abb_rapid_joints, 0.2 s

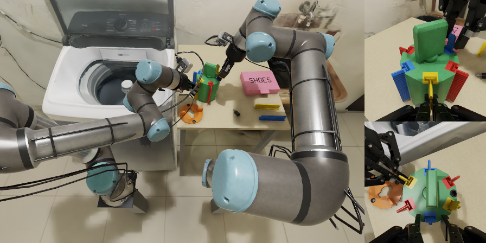R joints 79 -107 100 -85 -76 104, 405 -176 1038, 10 24 -97, 91 -41 -1, 36. L joints 29 -106 128 -157 -85 -185, 382 -68 982, 42 -57 -70, -81 -59 0, 6. Camera -184 3 1611, 52 -1 -85, 0 -100 2
T_ROB_R: MoveAbsJ [79.0,-107.5,99.8,-85.3,-75.5,103.6], vmax, fine, tool0;
T_ROB_R: g_MoveTo 36.4;
T_ROB_L: MoveAbsJ [28.9,-106.2,127.5,-156.6,-84.7,-185.0], vmax, fine, tool0;
T_ROB_L: g_MoveTo 5.9;

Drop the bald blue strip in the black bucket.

T_ROB_R: MoveAbsJ [79.0,-107.9,101.5,-87.0,-75.2,103.6], vmax, fine, tool0;
T_ROB_R: g_MoveTo 0.3;
T_ROB_L: g_MoveTo 0.0;
